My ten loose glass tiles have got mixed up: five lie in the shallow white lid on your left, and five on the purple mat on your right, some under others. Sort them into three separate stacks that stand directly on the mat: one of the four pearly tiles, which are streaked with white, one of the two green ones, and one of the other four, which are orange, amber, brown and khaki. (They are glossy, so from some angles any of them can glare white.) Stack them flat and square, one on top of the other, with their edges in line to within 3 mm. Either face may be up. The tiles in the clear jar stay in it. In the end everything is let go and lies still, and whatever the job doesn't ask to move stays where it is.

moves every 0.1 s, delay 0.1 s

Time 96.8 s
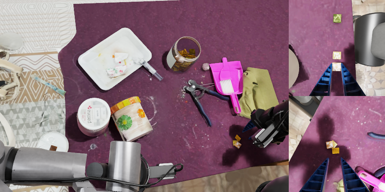C570 R627705283481597483434500575027e664597248 L530708252526596503509500400018e450630250

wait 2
R496507498499499500500 L505503500
R494514497500498500500 L511505501
R495519497 L513507502500501500500
R496521496499499500500 L511508501e513502512
R498517497 L506507500e508497511
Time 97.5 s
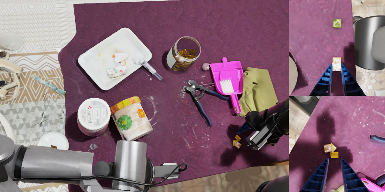C570 R624711283481597483432500573027e663600250 L535711252526596502509500400018e453632252

R500512499 L502505501
R501507500 L500504501
R500505500 L500503500
R501503500500500499494 L500501499500501500514
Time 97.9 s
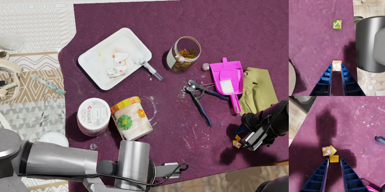C570 R624714282481596482432500573027e662603251 L535712253526597502509500400018e455632254

R501502500500500499494 Le502497503
R500501499500500500488 L500501499499500500496
R500500500500500500488 L500501500499500500490
R500500500500500500490 L499501500500500501494
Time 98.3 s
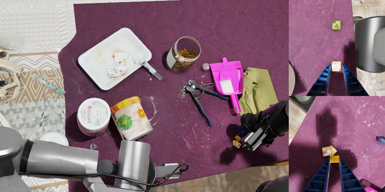C570 R624715282481597482432500573019e662603251 L535712253526596502508500400023e455631255

R500500500500500500490
R500500500500500500494
R500500500500500500494
R500500500500500500494
